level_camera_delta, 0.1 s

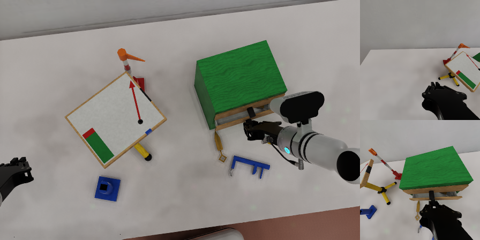R 171 855 217, -36 84 41, 92 26 29, 15. L -309 704 104, -4 85 53, 100 -1 9, 8. Camera 935, 0 97 26, 100 0 0

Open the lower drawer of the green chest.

R509500473500500500485 L500500500500500500499
